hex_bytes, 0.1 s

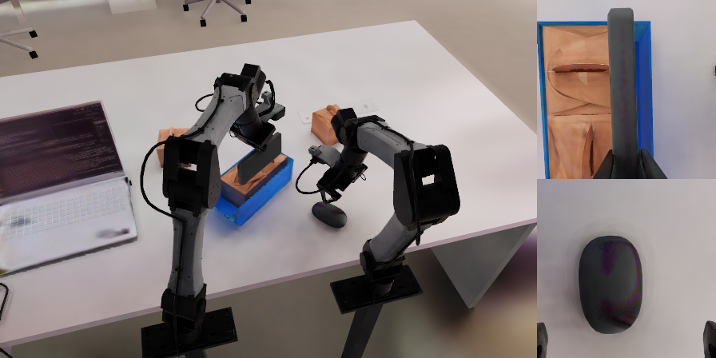R 177 829 750, -15 98 16, 65 -2 76, 93. L -24 743 826, 23 94 27, 78 -1 -63, 13. Camera 938, 0 73 69, 100 1 0

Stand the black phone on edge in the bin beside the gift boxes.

8008008008008008000F4800800800800800800FFF
